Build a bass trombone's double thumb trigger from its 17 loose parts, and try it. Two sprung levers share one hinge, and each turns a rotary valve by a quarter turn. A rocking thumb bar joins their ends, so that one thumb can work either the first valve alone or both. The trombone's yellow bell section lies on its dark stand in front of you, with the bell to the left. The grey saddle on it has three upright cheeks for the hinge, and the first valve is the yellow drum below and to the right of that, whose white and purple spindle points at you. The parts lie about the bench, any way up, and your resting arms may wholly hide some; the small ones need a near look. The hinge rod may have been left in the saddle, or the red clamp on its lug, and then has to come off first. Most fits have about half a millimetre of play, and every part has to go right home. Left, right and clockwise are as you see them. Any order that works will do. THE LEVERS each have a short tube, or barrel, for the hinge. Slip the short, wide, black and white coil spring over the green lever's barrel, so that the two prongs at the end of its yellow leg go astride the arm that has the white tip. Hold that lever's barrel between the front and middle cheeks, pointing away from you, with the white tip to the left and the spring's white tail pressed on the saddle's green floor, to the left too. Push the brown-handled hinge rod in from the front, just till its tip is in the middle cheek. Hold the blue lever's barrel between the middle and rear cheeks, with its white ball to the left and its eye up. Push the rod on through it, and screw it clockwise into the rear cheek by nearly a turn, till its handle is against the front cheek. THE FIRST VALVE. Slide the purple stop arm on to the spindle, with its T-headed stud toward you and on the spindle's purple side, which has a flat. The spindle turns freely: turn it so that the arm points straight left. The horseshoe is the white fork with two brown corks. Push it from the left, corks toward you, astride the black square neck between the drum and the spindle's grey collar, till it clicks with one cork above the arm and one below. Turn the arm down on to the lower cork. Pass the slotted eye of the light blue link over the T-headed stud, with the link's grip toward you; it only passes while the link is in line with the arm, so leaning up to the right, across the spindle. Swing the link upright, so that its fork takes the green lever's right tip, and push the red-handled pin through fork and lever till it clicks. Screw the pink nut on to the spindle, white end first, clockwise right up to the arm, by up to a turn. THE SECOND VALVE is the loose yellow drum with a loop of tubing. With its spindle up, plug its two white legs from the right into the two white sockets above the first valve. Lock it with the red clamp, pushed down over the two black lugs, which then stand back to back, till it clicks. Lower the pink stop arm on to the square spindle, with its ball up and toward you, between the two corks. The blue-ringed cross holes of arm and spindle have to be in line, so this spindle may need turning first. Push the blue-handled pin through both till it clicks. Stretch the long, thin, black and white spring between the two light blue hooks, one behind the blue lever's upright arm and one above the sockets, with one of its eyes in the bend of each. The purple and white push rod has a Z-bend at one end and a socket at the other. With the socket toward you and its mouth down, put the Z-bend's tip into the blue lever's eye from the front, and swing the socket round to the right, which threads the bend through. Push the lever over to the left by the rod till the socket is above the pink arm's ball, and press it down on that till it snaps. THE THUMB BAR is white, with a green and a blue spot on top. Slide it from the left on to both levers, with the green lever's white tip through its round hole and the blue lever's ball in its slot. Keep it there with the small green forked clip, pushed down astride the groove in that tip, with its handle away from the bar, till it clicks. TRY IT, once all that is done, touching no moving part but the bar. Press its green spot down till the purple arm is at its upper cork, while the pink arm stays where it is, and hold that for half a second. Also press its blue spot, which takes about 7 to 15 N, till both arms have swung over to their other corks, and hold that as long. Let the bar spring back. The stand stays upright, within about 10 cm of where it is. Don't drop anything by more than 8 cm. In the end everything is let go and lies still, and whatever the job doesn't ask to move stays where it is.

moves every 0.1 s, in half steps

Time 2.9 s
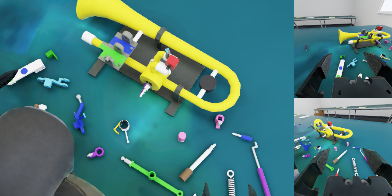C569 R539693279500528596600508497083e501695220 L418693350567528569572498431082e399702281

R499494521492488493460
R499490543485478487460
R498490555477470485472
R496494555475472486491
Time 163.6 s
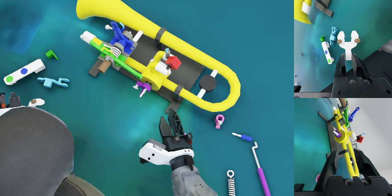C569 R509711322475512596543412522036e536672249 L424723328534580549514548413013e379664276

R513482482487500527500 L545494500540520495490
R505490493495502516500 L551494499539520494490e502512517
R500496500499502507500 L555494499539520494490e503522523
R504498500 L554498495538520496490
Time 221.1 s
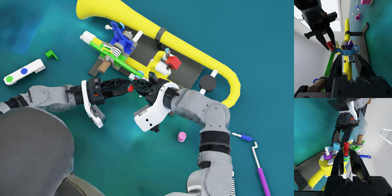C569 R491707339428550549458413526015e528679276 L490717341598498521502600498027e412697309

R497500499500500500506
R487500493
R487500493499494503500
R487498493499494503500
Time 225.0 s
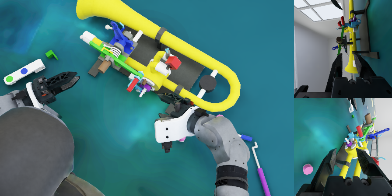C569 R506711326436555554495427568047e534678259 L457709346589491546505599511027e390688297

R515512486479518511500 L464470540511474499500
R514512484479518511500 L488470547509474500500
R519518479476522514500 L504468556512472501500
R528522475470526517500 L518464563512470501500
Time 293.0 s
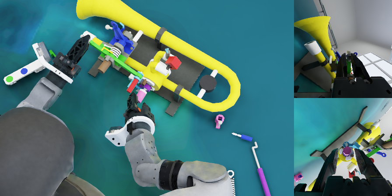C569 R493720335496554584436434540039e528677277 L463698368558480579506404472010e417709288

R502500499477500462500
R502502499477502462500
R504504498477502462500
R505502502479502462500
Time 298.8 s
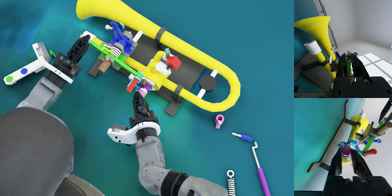C569 R493720337482527594467408520018e529685267 L463698368558480579506404472010e417709288

R496496504523500542490
R497496504525500541490
R496496504526498543490e481534476
R496496504524500544490e477534480
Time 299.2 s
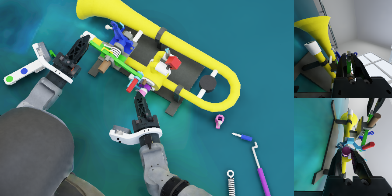C569 R493719337477507597490401504018e526690263 L463698368558480579506404472010e417709288

R497494504524500544490
R497496504514500529490
R497498504505500515490
R496498502501500506490
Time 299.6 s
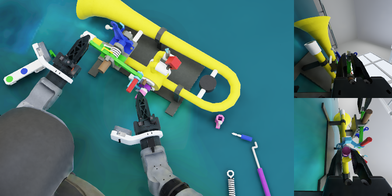C569 R493719337476495597504400496018e524693262 L463698368558480579506404472010e417709288

R496498502
R495498503
R496498502
R496498502
R495498503
R498500501
R500500500500500500490
R500500500500500500517
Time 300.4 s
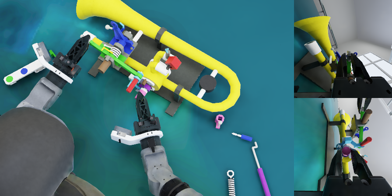C569 R493719337476496597504400496020e524693262 L463698368558480579506404472010e417709288

R498500501500500500517
R500500500501500502512
R492496497
R491496496
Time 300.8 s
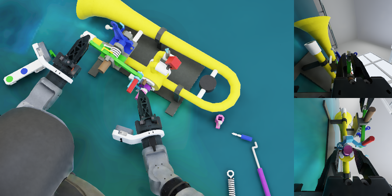C569 R494719338477497597502400497033e524693262 L463698368558480579506404472010e417709288

R494496496
R494498496
R496500497490500489500
R497502499480500474500
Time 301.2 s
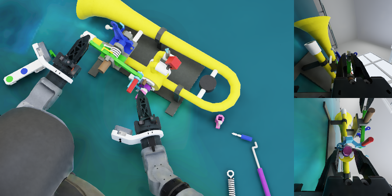C569 R494719338477500597500400500033e525692262 L463698368558480579506404472010e417709288

R497502499477500462500
R495502498476498461500
R496502496475500459500
R498502496475500459500
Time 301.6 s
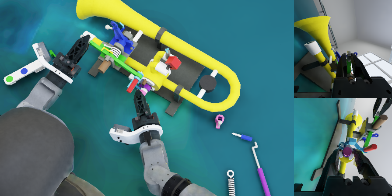C569 R493720338479521595477404516033e528688264 L463698368558480579506404472010e417709288

R500502496477500458500
R502502495477500458500
R502502495477500458500
R502502495476500461500e501484524
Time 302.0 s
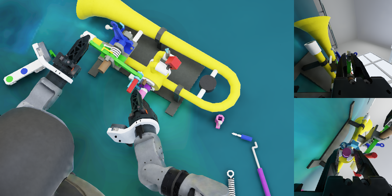C569 R493721337486540590454416530033e529683269 L463698368558480579506404472010e417709288

R504504496476502461500e497484526
R501500497478500460500
R500496500479500459500
R504500496477500458500
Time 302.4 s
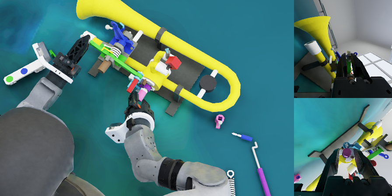C569 R493721337496554584438433540033e528680275 L463698368558480579506404472010e417709288

R505500497477500458500
R505500497477500458500
R505502497477502458500
R511502499477502458500
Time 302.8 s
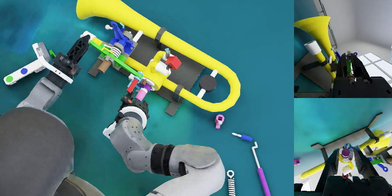C569 R493721336512567574423460549033e524675284 L463698368558480579506404472010e417709288

R513500500477502458500e476486532
R513502498477504458500e475488530
R512500501477504458500
R512494505478504457500
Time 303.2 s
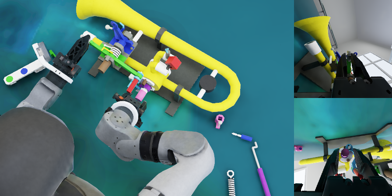C569 R493721336528571564415487552033e519673290 L463698368558480579506404472010e417709288

R516498501477504458500
R515500499475504459500
R518498500477504458500
R516498501476506456500
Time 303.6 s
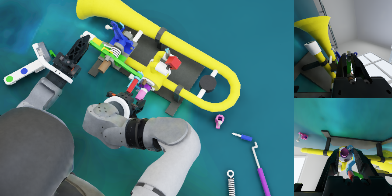C569 R494721335545571554415515551033e512670295 L463698368558480579506404472010e417709288

R516496501485506470500e464476522
R514496502493506486500e481480512
R516496501500506496500
R509498504
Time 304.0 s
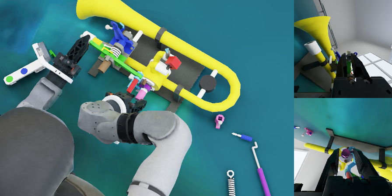C569 R495722335552570549418526550033e508667298 L463698368558480579506404472010e417709288

R507496505
R508494507
R505494506
R504496504
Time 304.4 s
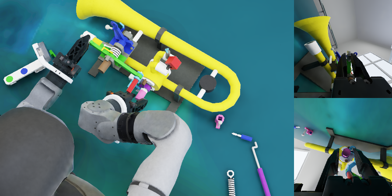C569 R495721335553569550418526551033e508667298 L463698368558480579506404472010e417709288

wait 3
R498498501
R496496502
R496498500499500498467
R497500499500500500467e491490504
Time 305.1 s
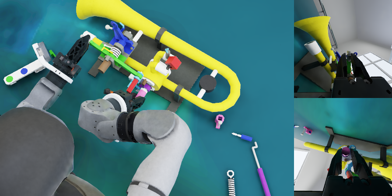C569 R495721336553569550418525551019e508667298 L463698368558480579506404472010e417709288

R499500498499500498481e493490504
R501500497500502500482
R501500497500502500482
R501500497
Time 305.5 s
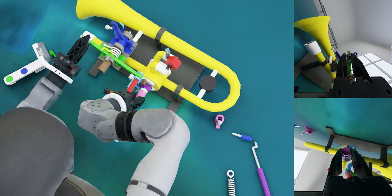C569 R495721336553568550418525552019e507666298 L463698368558480579506404472010e417709288

hold
hold
hold
hold
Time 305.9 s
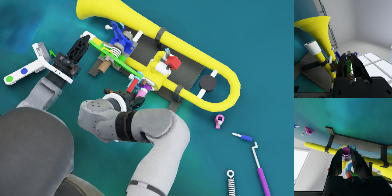C569 R495721336553568550418525552019e508666298 L463698368558480579506404472010e417709288

R500500500508500512490
R501500502518500527490
R499500503524498535490
R500500504526500538490
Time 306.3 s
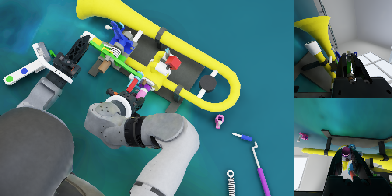C569 R495721336542571557416506554019e512667296 L463698368558480579506404472010e417709288

R499498503526500538490e538506477
R497498504526500538490e537510475
R499500503526498538490
R497498504527498540490
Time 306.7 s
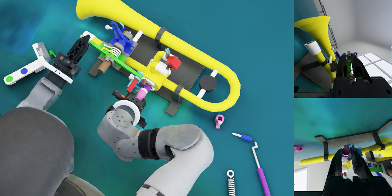C569 R494721336524570568418478552019e519669291 L463698368558480579506404472010e417709288

R497498504526498538490
R497498504526500538490
R497498504526500538490
R496498502527498540490
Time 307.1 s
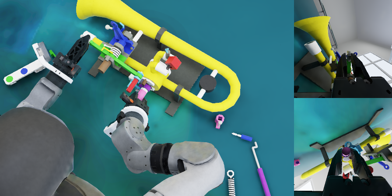C569 R494721337508562578427451547019e525674283 L463698368558480579506404472010e417709288

R496498502526498538490
R496498502526498538490
R496498502525500541490
R495496503527500540490
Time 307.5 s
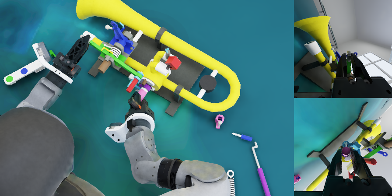C569 R494720337495549587442428537019e528680275 L463698368558480579506404472010e417709288

R496498502524500539490
R496498502524498539490
R496498502525498541490e498534452
R496498502525498541490e494534456
